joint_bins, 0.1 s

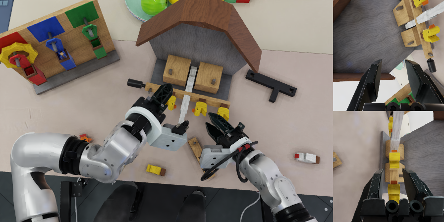R joints -13 -78 23 -15 -1 -14 10, 301 -140 96, 69 61 -40, 54 -7 84, 28. L joints -88 39 -66 -32 41 58 -72, 330 -29 198, 75 -37 -55, -37 44 -81, 36. Camera 141 -49 820, 24 2 -97, 7 -100 0

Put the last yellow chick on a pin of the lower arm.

129 128 128 129 128 127 128 88 125 129 121 124 135 124 130 117
